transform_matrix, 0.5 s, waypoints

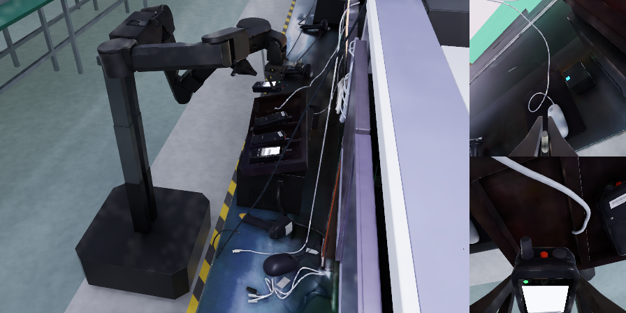R 667 7 340, 4 0 -100, -23 -97 -1, 54. L 551 190 283, 89 3 -45, -27 -77 -58, 5. Base. Camera 796 -1522 1143, -15 78 -61, 98 19 0
right matrix: 0.971 -0.235 0.043 0.667 -0.235 -0.972 -0.005 0.007 0.043 -0.005 -0.999 0.340; gripper: 0.054
left matrix: 0.361 -0.274 0.891 0.551 -0.643 -0.765 0.025 0.190 0.675 -0.582 -0.452 0.283; gripper: 0.005
base: 0.000 0.000 0.000

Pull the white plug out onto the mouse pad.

right matrix: 0.995 -0.063 0.073 0.644 -0.063 -0.998 0.001 -0.161 0.072 -0.006 -0.997 0.352; gripper: 0.013
left matrix: 0.645 -0.107 0.757 0.639 -0.247 -0.966 0.073 0.283 0.724 -0.234 -0.649 0.198; gripper: 0.000
